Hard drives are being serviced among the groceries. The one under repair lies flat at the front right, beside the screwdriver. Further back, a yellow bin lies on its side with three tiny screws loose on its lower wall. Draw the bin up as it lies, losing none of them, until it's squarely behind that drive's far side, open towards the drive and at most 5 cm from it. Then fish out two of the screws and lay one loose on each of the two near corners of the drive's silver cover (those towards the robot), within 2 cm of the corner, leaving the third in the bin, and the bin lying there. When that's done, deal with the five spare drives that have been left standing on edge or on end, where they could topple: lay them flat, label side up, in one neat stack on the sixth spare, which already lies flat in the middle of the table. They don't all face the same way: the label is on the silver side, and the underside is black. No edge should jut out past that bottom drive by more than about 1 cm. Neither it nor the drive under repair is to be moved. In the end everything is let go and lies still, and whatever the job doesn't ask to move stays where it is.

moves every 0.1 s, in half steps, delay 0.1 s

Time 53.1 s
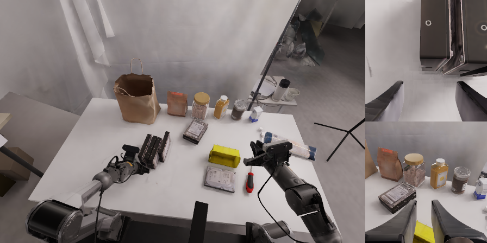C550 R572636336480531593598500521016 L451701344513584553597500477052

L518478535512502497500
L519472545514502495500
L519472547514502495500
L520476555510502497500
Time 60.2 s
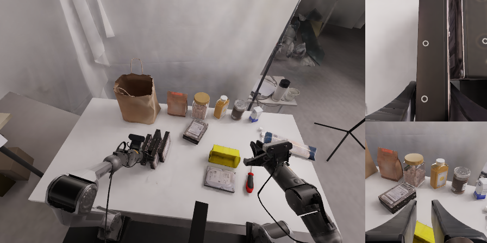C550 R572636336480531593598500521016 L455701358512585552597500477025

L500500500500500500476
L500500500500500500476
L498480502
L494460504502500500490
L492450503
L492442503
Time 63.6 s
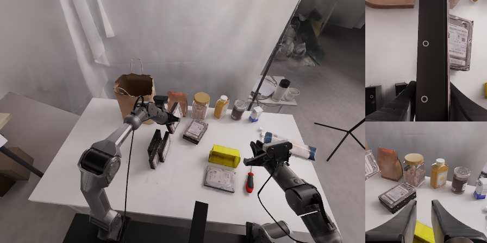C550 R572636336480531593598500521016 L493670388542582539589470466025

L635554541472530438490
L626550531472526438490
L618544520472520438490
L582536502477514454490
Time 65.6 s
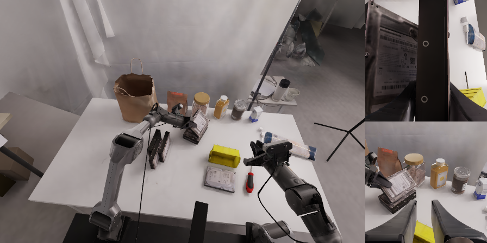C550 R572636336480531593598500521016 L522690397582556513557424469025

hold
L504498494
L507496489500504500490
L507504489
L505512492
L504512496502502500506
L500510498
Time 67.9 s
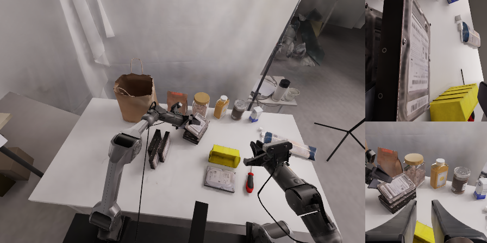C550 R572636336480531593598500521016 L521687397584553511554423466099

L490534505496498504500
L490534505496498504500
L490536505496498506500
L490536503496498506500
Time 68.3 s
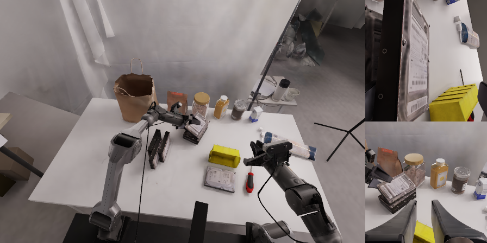C550 R572636336480531593598500521016 L521687397584553512553423466100

L490532503496498506500
L492528503496498504500
L494520500
L496512498
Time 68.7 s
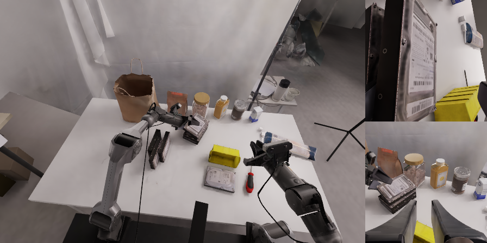C550 R572636336480531593598500521016 L520690398583554512555423467100

L498504496
hold
hold
L500496500
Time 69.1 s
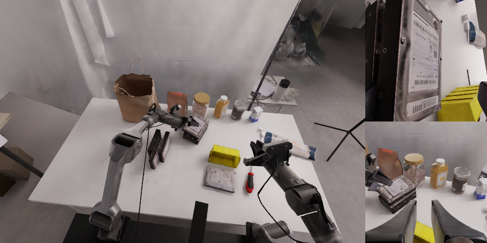C550 R572636336480531593598500521016 L519692397583555512556423468100

L502494500
L500494500
L500496500
L502496500
L500496500
L500496500
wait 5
L494498504
L486502507
L473500516500500502500
L465502520
L461500519515504507500
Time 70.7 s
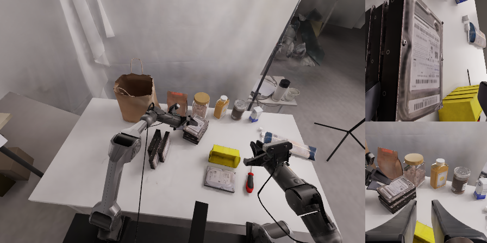C550 R572636336480531593598500521016 L517691399583555512556424467100

L463504515525508510500
L464506504544514521493
L464510497556516528493
L457508487565512538492
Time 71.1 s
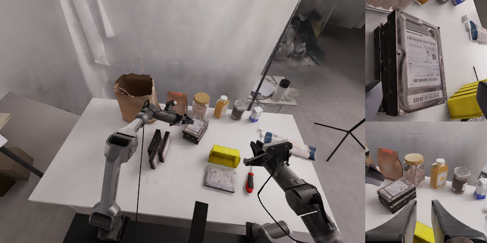C550 R572636336480531593598500521016 L511687400581557516556433451095

L451504481567508541495
L439498462565498546493
L436494442563492548494
L428498419553480546492
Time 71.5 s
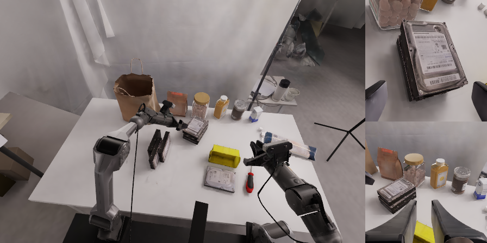C550 R572636336480531593598500521016 L502683395569563536564470430086

L421500405545470541495
L418508389530460530493
L416518382519452519495
L413522376515450511493
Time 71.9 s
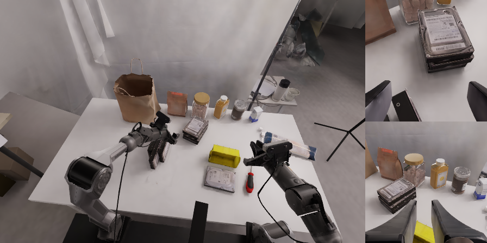C550 R572636336480531593598500521016 L491679377549562561577502436076

L411526374515450507494
L411528376515454507492
L409532380515456507495
L412552394506458500493
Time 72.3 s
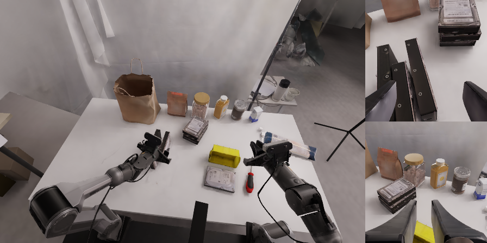C550 R572636336480531593598500521016 L479679355531556577589511456067

L415570408500460494494
L436584444493470488493
L454590473491478487495
L475576492491488491500
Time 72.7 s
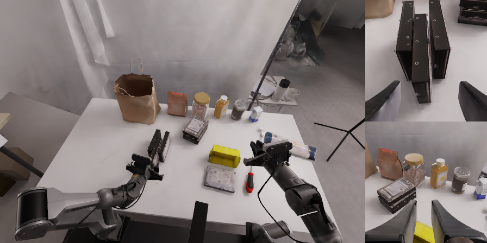C550 R572636336480531593598500521016 L468689340519555581596504474058

L488562497492496497500
L490538501
L492524499
L490518497498502506500
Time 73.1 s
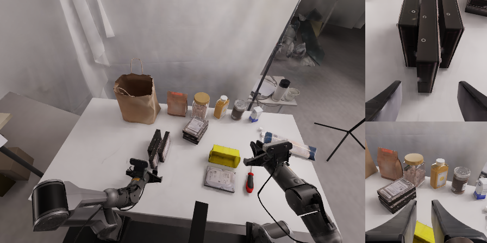C550 R572636336480531593598500521016 L467697340520557580597498477056

L488518497498500506500
L488518497499500508500
L490516497499500508500
L492512499498500506500
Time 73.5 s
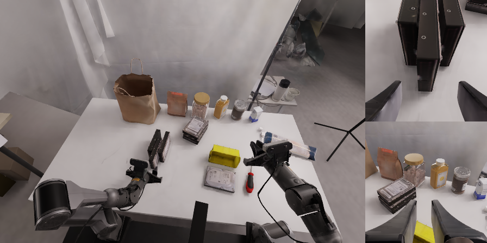C550 R572636336480531593598500521016 L467698340520558579597498477056

L494504500
L496500500
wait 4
L501506512
L504514522502500500500
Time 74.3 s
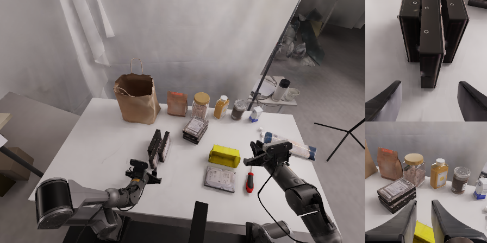C550 R572636336480531593598500521016 L466699340518559579597501477056

L513528539
L524536554
L530538560
L532534560502502494500
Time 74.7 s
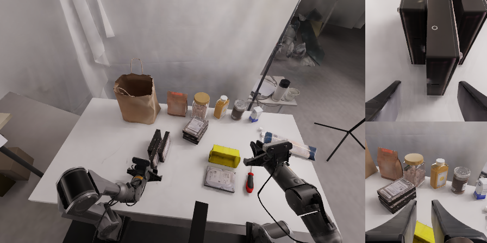C550 R572636336480531593598500521016 L466705345516560578597503478056

L525524544502502494500
L518514531
L513504517
L511498511
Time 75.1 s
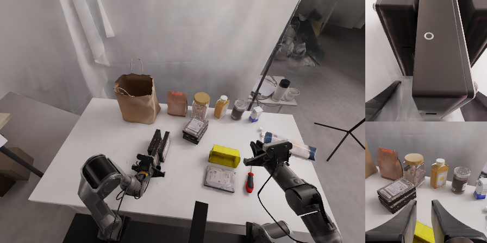C550 R572636336480531593598500521016 L468710352517560578597502477056

L509494509
L509494507
L509494507
L508494505
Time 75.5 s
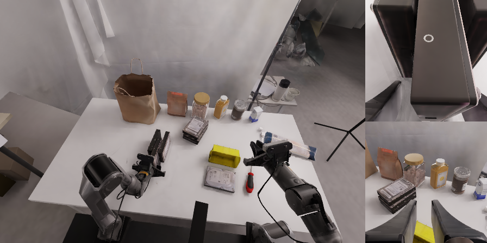C550 R572636336480531593598500521016 L468711352517560578597502477056

L506496504
L504498502
hold
hold
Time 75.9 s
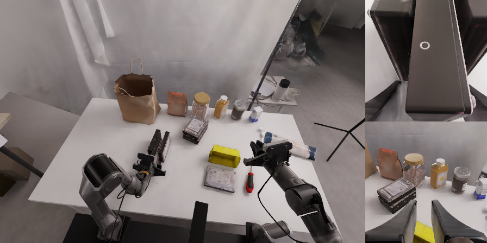C550 R572636336480531593598500521016 L469710353518559578597501477056

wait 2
L500500500500500500460
L500500500500500500460
L500500500500500500460
L500500500500500500476
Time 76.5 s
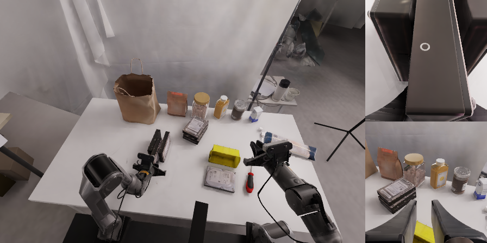C550 R572636336480531593598500521016 L469710353518559579597501477025

L500500500500500500476
L500500500500500500476
L502484502506500500490
L506468504510500497490
L508444503514500497490
L508420503520500495490
